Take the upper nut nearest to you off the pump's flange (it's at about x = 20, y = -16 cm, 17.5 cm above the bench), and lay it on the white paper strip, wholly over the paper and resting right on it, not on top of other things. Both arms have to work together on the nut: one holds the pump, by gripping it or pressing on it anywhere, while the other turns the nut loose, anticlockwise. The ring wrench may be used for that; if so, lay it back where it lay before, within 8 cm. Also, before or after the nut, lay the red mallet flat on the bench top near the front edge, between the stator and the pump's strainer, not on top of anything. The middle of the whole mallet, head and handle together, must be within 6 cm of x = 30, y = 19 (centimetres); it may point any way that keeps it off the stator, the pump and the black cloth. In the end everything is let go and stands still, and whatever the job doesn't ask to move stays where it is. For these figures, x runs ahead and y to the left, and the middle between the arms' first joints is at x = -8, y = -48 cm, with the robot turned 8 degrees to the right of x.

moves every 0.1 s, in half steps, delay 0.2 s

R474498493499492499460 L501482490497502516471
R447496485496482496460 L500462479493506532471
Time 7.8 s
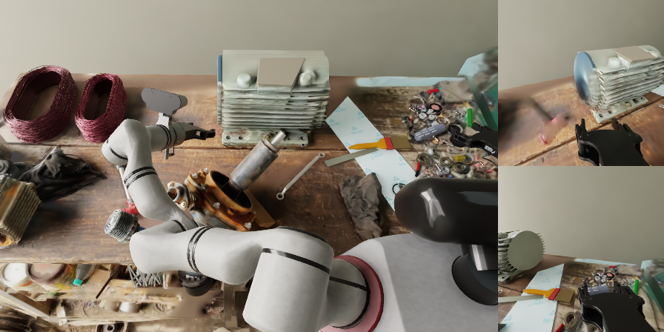C552 R656667414474529592596498528064e656654289 L469669414531561573592500462063e471631309

R406494473494468492460 L499428462483516555481
R383490465494460489478 L496410445471520571500
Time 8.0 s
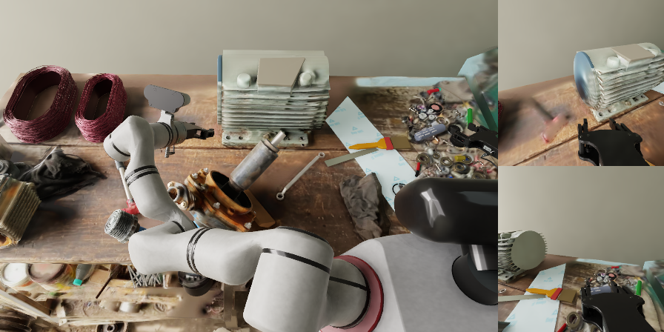C552 R652667413471530591595498531041e656654289 L470666413527564572592505461045e470630309

R369486463494456489490 L501394445469532577500
R373486465495458490500e527484524 L502400440464540573500
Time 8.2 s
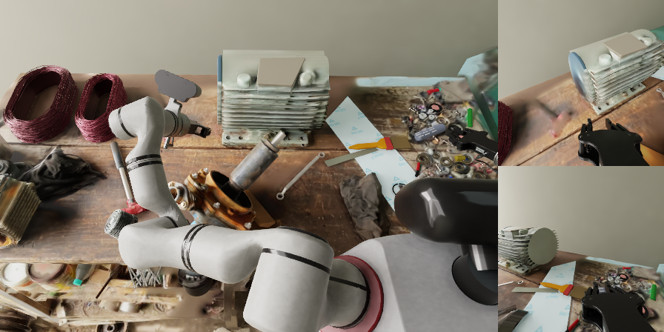C552 R642667410461533586590495543016e658653290 L470659408517574565587520455035e467624310

R373488462495458490500e521484530 L507412439468548568500
R375490460497458489500 L514424440471554565500
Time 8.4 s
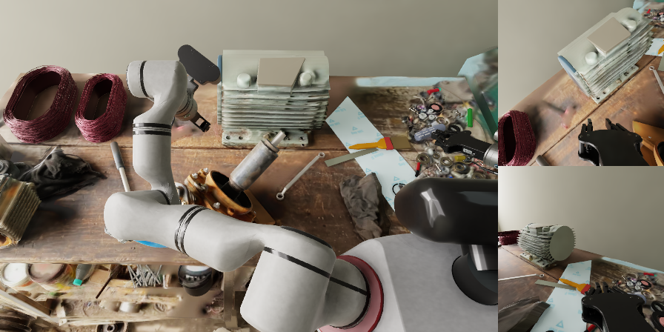C552 R628665406449537578582494556010e659652292 L470650401503585553572535441034e465612316

R372494458498458487500 L518446438467558561500
R371498455499458489500 L522452442466560559500
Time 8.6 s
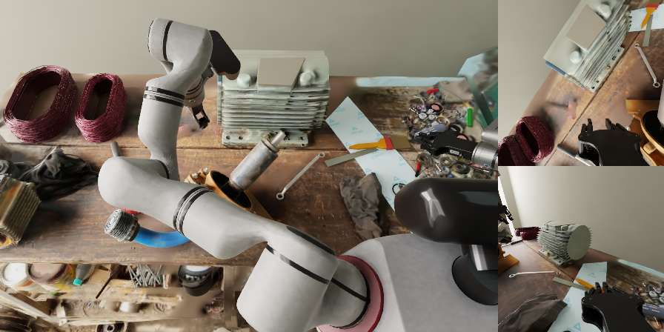C552 R615665402440540569573492568010e661650295 L471641395490589544550543424034e465601321

R376502453501460490500 L525462442460562553500e532420524
R375504450501462490500 L525470442456562552500e538422523
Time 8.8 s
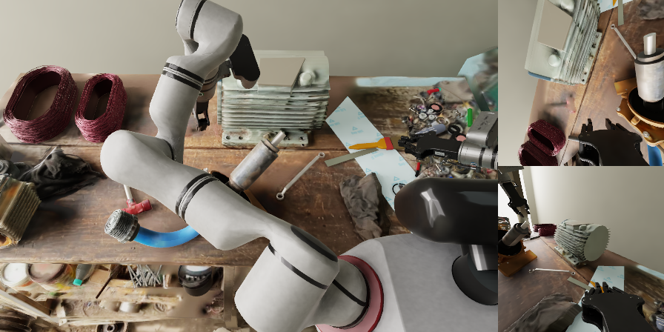C552 R602664397432543559561490578010e661649299 L473636388479591536522540411034e468593325

R374510446502464491500 L524474443450560547500
R375514445504464493500 L528480445443560540500
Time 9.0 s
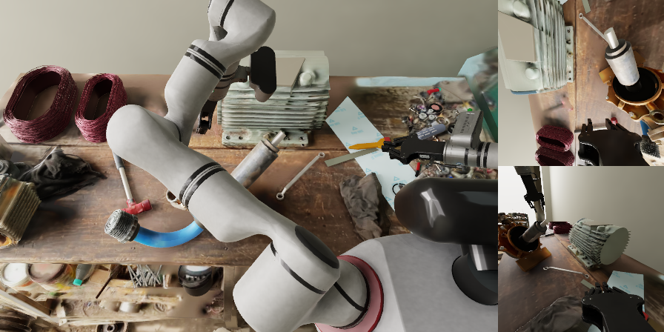C552 R589665392426546549549488586010e659648304 L475633382468591528494527404034e472586328

R376518440503466494500 L534488444437556532500
R378520442504468496500 L534492444432554528500
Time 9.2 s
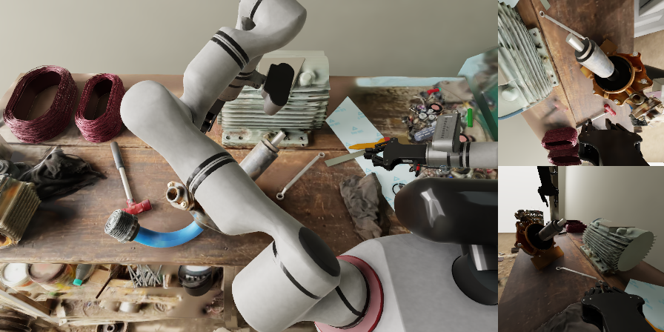C552 R576666387421548540537485592010e656648307 L477631376458589518469504405034e477580331

R378524439505470497500 L537500447428552521500
R379526440505470497500e464490532 L540506447424548516500
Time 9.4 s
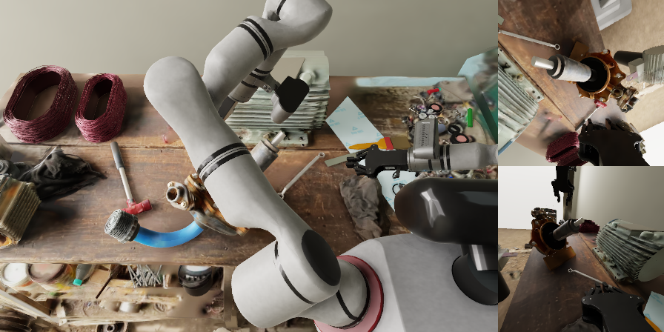C552 R564668381418549531526484595010e651649310 L480631370451587505451477416034e484574334

R378530442505470497500e464484540 L544522445423540511500
R381530450505472497500 L545536447421536510500
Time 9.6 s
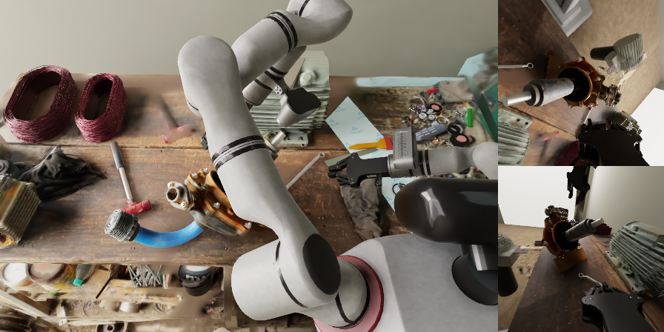C552 R551671374416550522515482597010e646649313 L484631364444583491439452437034e493571337

R378538453504476498500 L542552444418530505500
R373544453503478500500 L538562443416526500500
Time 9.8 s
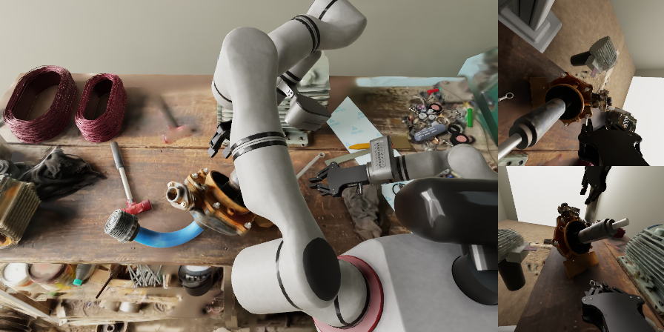C552 R539675369415551514504480598010e642647317 L488634358439576476434435463034e503571340

R395550470501486499500e438478528 L507564450443516497500
R416546483500492500500e449476527 L479562457473510497500
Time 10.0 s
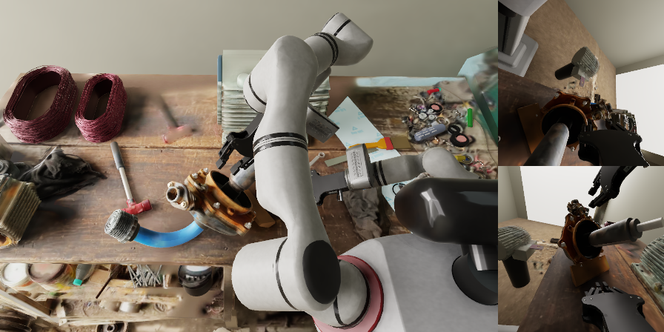C552 R527680365415551508496478597010e635646319 L491640352435566461431428492034e514577343

R448532499 L467546468490506496500
R461520495 L473534479497504495500
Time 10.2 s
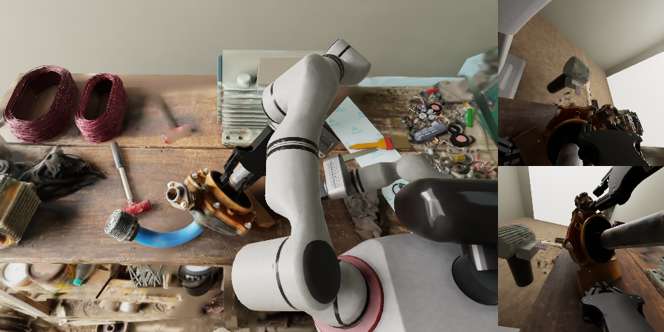C552 R517686362415552504492478597010e628644322 L492646347433559454431428508034e518582345

R478508494 L485516489e467514500
R491500498e500492508 L496506496e485516502
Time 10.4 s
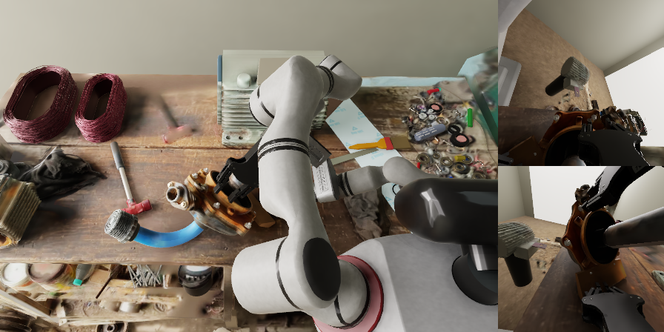C552 R513689362415552504491478597010e624643323 L488651344433558454430429512034e514584345

Re505492510
R502498504
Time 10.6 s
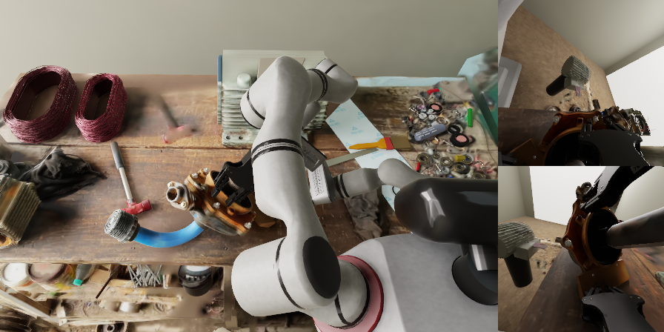C552 R511690361415552504491478597010e623642323 L487652343434559454429430512034e511584345

hold
hold
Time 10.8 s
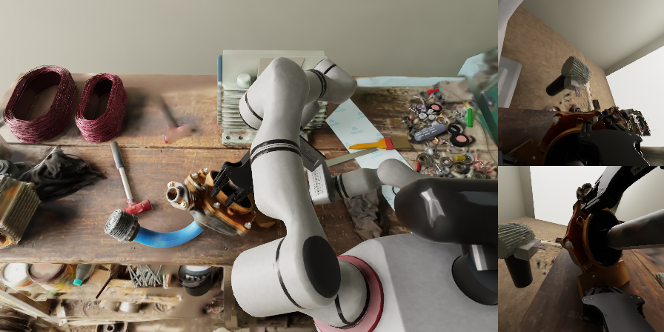C552 R511689361414552504491478597010e623642324 L487652343434559454429430512034e510585345

hold
hold
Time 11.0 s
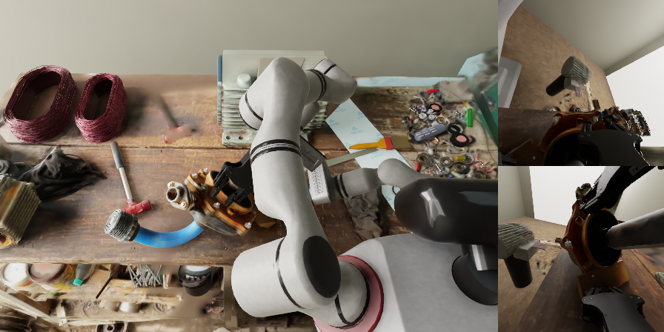C552 R511689361414552504491478597010e623642324 L487652343434559454430430512034e510585345

R499504499 L500504494478518486483
R500506497499498501500 L498510490456536471483
R498508496 L494512489443550462490
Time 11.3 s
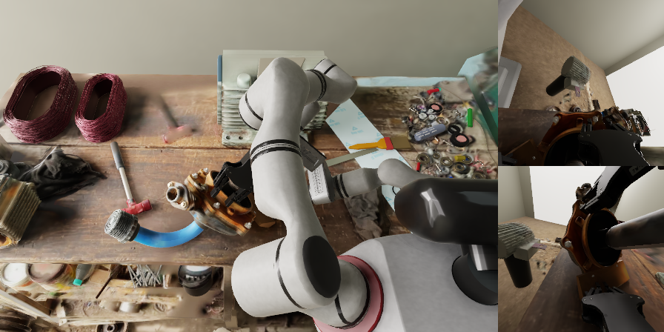C552 R511689361415552504491478597010e623642324 L487652343434559454428432516031e510585345

R497506495e511490512 L490510491435558455500
R495504493e512488516 L490508493440554457500
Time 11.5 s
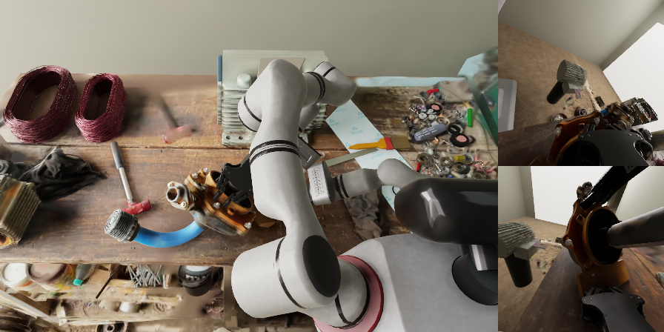C552 R511690361414552503490478597010e623642324 L487653342434558453425447540019e509586345

R501506496 L490508496445548462500
R500506494 L494506497466530475500
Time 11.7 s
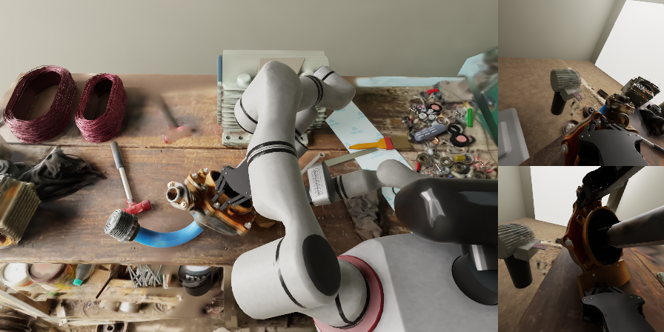C552 R510691361414551503491478597008e624641325 L486654341433558453430473566018e508587345

R500508494 L496504496485514489500
R500508494e508492509 L499502499494506495500
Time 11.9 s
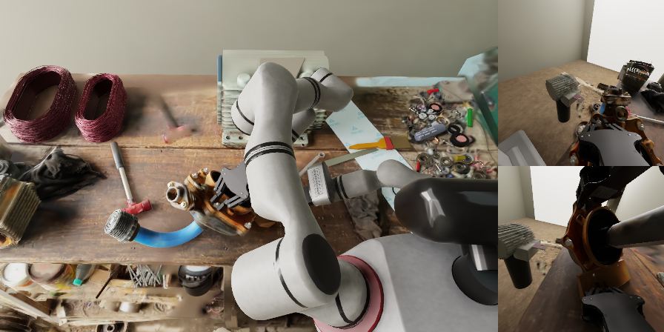C552 R510690361414551503491478597008e624640326 L485655341433558453440494579018e507588345

R501508493e508492509
R501506493
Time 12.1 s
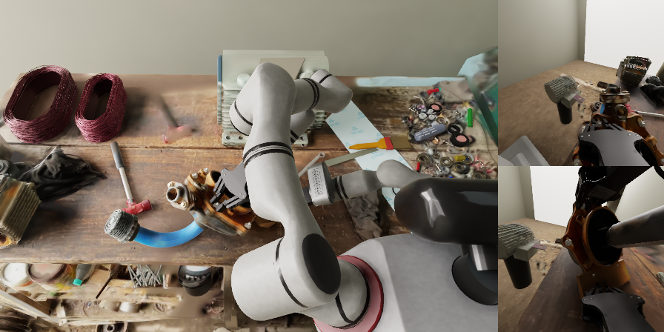C552 R510691361414550504491478597008e625640326 L485655340433558454443499582018e506588345

R501508493
R501508493
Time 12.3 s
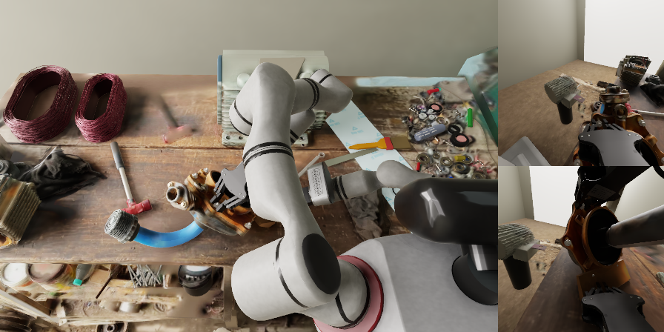C552 R510691361414550504491478597008e625639327 L485655340433558454443500582018e506588345

R502508491
R502506491
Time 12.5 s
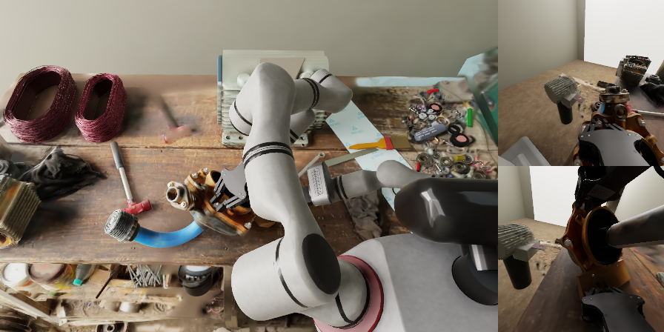C552 R510691361414550504491478597008e625639327 L485655340433558454443500582018e506588345

R501506493
R501508493 L500500500501498501482
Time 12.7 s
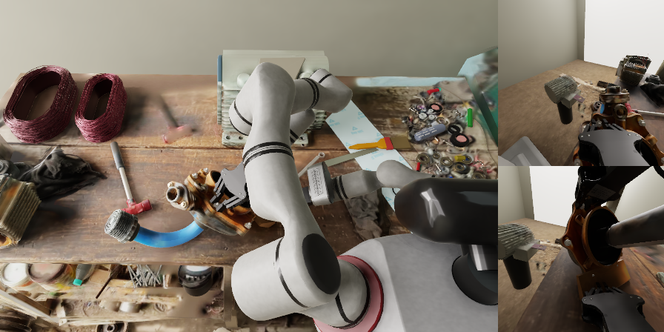C552 R510691361414550504491478597008e625639327 L485655340433558454443500582018e506588345

R500508492 L500500500501498501482
R500508492 L500498500518484513489
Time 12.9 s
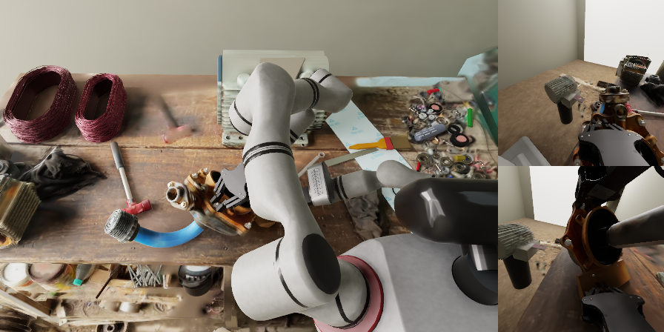C552 R510691361414550504491478597008e625639327 L485655340433559454443500582015e506588345

R500508492 L501498501535468526489
R500508492e506488511 L500498500557448541489
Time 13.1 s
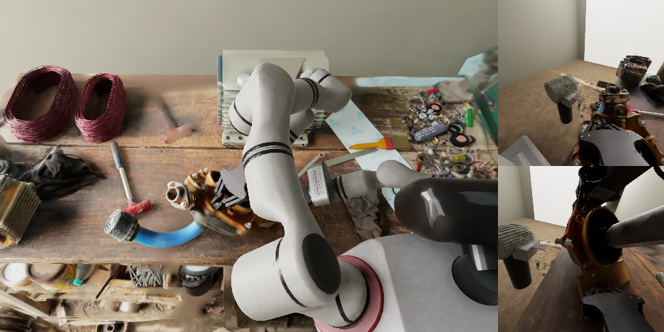C552 R510691361414550504491478597008e625639327 L485655340434559454440496580011e506588345

R500508492e508486515 L500498500575434554490
R502508491 L500498500578430557490
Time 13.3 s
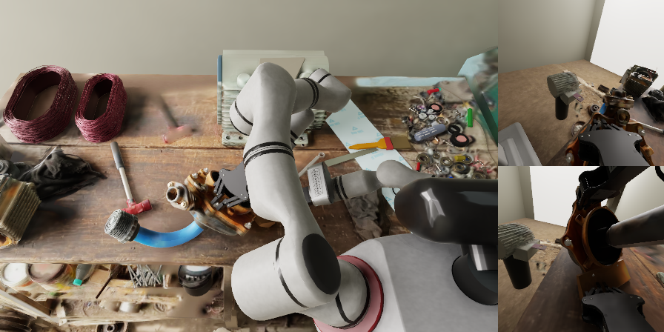C552 R510691361414550504492478597007e625639327 L485655340434558453431475568011e506587345

R502508491 L501498501577432555490
R502508491 L501496501557448541490
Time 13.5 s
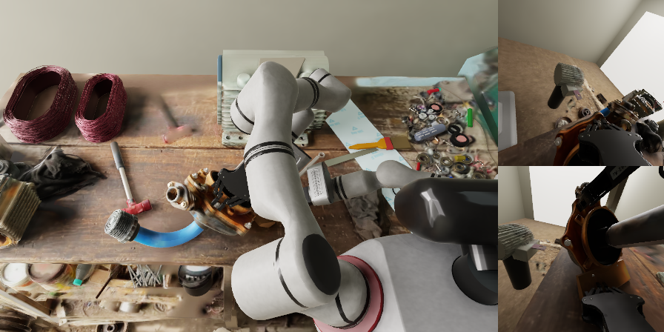C552 R510691361414550504492478597007e626637329 L485655341434558453425444536011e507587345

R501508490 L503496503540466528490
R502508491e503490508 L501496501521482516490e497506500
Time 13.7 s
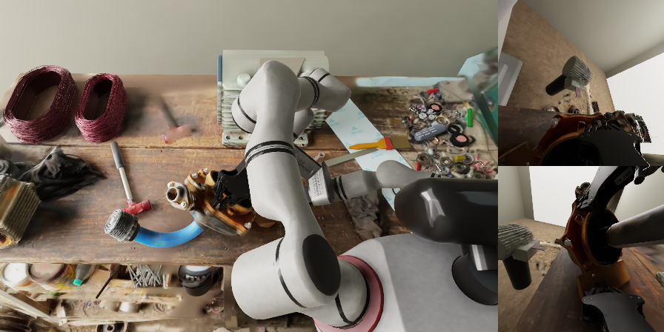C552 R510691361414550504492478597007e626637329 L485655341434558453433426502011e507586345

R502508491e503492508 L501498501504496504490e496510502
R502508491
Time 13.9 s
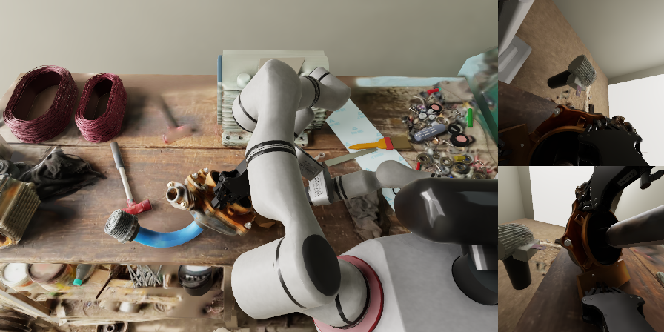C552 R510691361414550504492478597007e626637329 L485655341434559453440421485011e508586345

R502508491
R502508491
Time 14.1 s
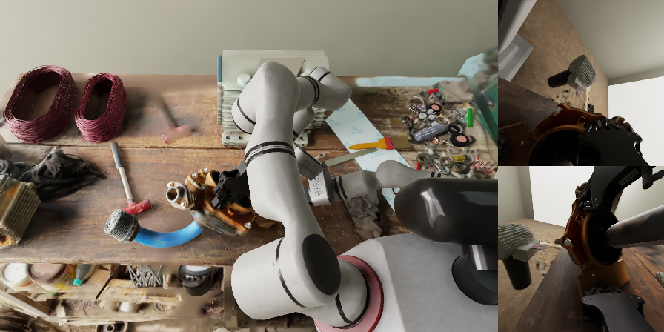C552 R510691361414550504492478597007e626636330 L485655341434558453441421484011e507587345

R502508491
R502508491
R502508491
R523490489499500499500 L510488507501502499490
R545470489 L519478515
R583438507500508500500 L541462526507508493490
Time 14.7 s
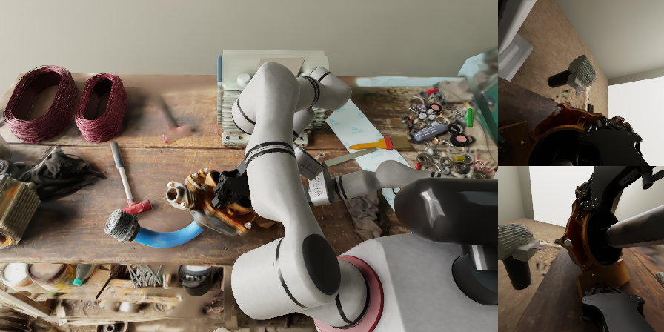C552 R511690360414551503491479597007e628636330 L485655341434558453441421484011e508587345

R610420518497514500500 L559454534512514489490
R627428526500516500500 L583456534523532480490
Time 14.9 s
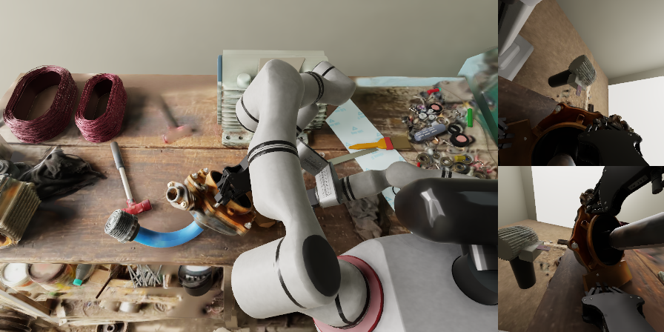C552 R516686357414551502491481598008e635634332 L488652343434560454440422484011e510585345

R634440534499520501500 L601466531532546470490
R638454535497524503500 L612476528532554461490
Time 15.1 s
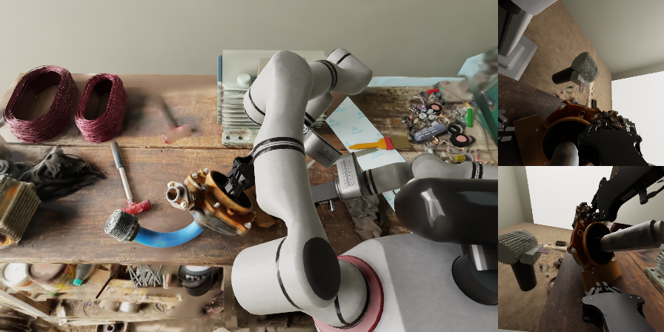C552 R526677358414550505496483598008e648629333 L495647346434565463435425484011e512580344

R641458538496530504500 L611482526529554459490e491416462
R641466538495530506500 L612494531523550462490e498438469
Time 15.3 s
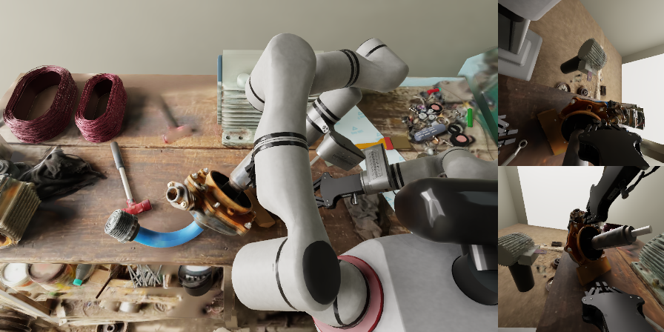C552 R540671360414549511503484599008e660624330 L506645349438576483425435488011e512572342

R640468539495530506500e591488407 L617502537521548465490
R641474538492534506500 L619512544515546471490
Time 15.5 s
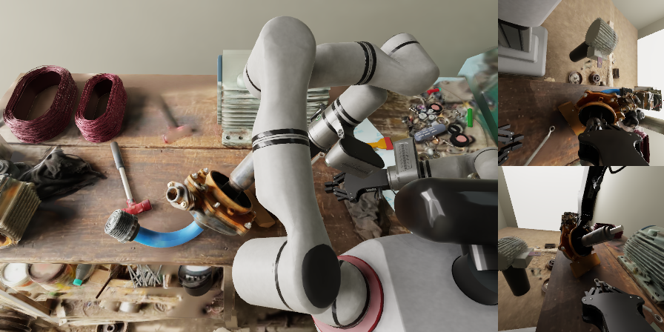C552 R553667364414548518513485598008e672622323 L517644352448585501415448498011e511565339

R639478533495532506500 L616516547513542474490
R641480535495534506500 L616526550510540477490
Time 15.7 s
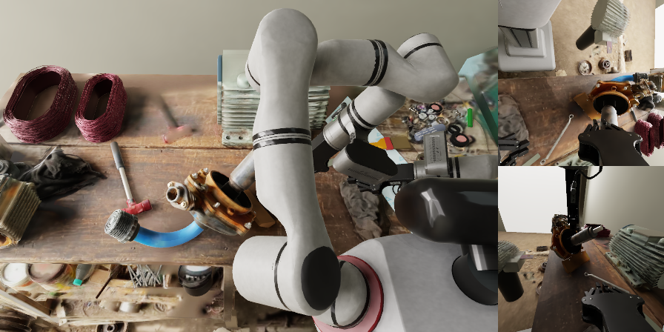C552 R567663368415546527524487596008e681620314 L529644356460590515410458510011e512562337

R639482533492536509500 L615530552509538478490
R638486532495536509500 L613534553507534480490
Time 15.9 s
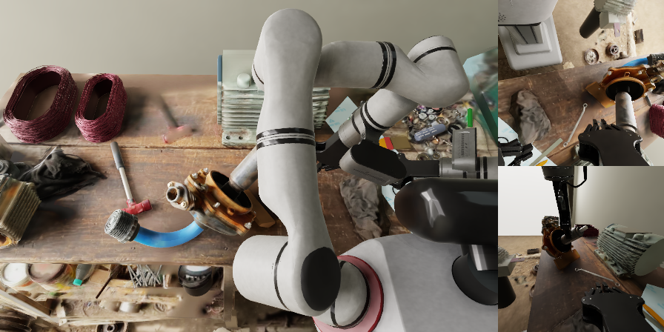C552 R581661372418544536534489593008e687619304 L541646361471593524409465522011e514563338

R636488534495538509500 L611538553506532481490e528548523
R636494534495540509500 L608544554506528481490e528556523
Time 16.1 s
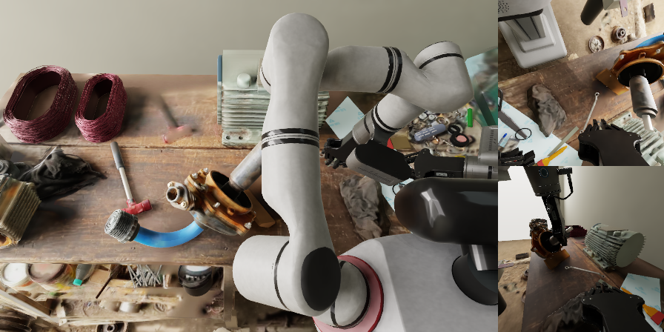C552 R595658375421542545546491588008e690618294 L553649367481594530410471534011e517566339

R636496534498540509500e494516420 L608550554506524481490
R636500534499542510500e487522427 L605554557507520480490
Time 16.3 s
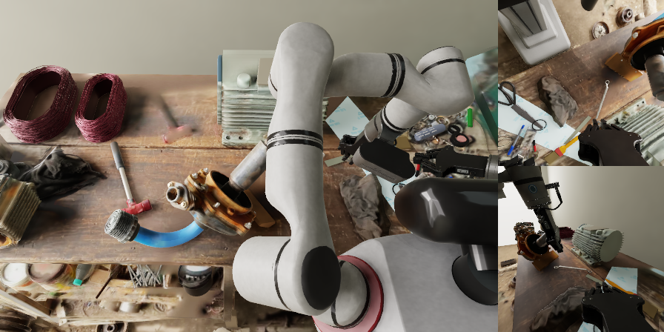C552 R609657379427541555558494582008e692618285 L565653373491594534413476543011e520570341

R634502534502544510500 L601558555507518480490
R612502528500538508500 L595564556509516478490
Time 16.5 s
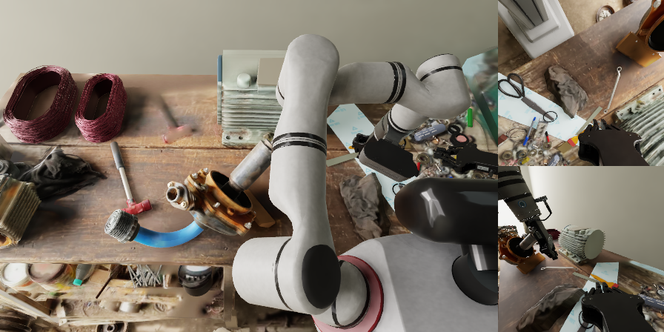C552 R623657383434539565569496572008e691619277 L576658379501593537415481550011e523576343

R592500523500530506500 L594568557509514475490
R562498518502520504500 L587578556506512476490
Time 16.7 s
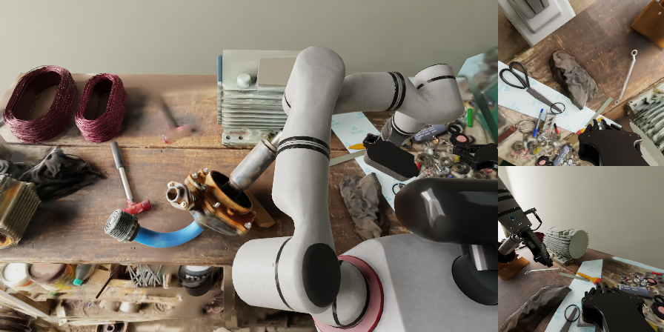C552 R636657386443537574579498562008e690621272 L586664385511591539417486554011e526582344

R545496513502514504500 L584584553503510479490
R520496505500508503500 L564586539501508484490
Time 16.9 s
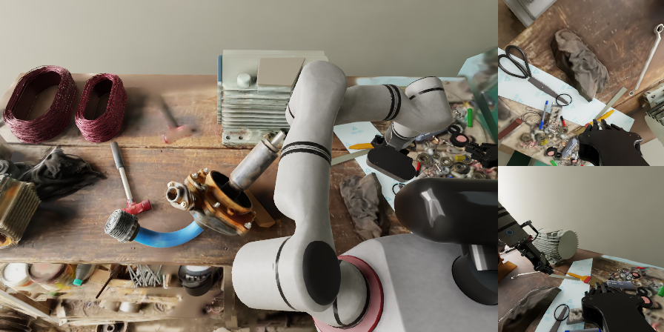C552 R644657388450536579584499554008e689621269 L596671392521589541419492558011e528589345

R509498502 L547582529499504489490e539576484
Re497508497 L527570518
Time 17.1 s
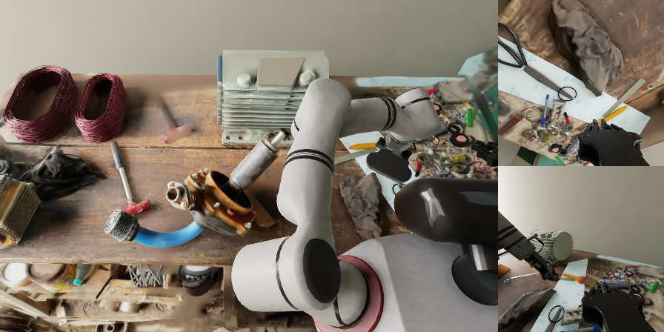C552 R647657389452535581586500551008e689622268 L604679397528586542421497561011e531597344

R504500501e496508499 L519558509
L514540505
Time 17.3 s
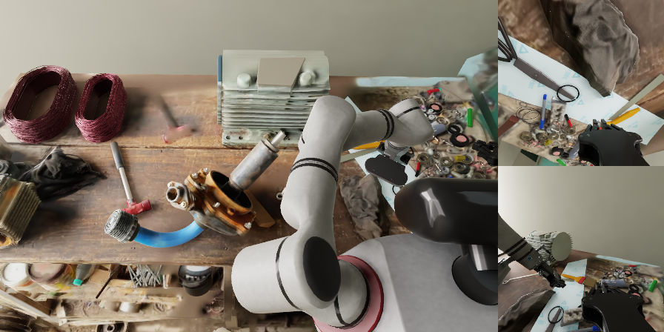C552 R647657389453535581586500550008e689622268 L608687401531585541421499562011e535603343

L511526502
L508510500
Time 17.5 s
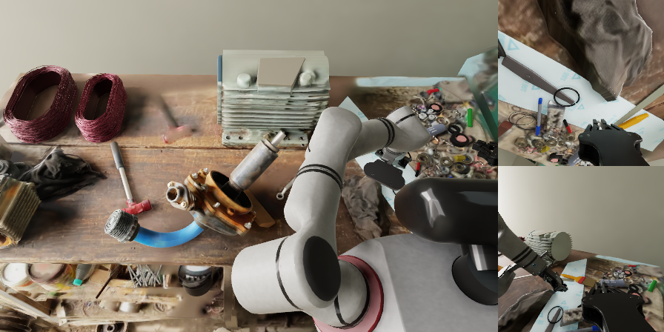C552 R647657389453535581586500550008e688622268 L609692402531586541421499561011e538607341

L505502497
L504498498
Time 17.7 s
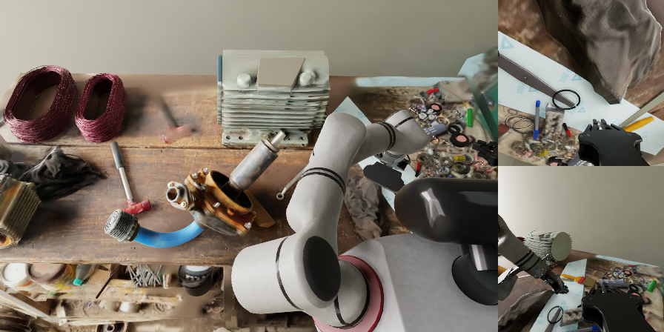C552 R648657389453535581587500550008e688622268 L609695402531586541421499561011e540609340

hold
hold
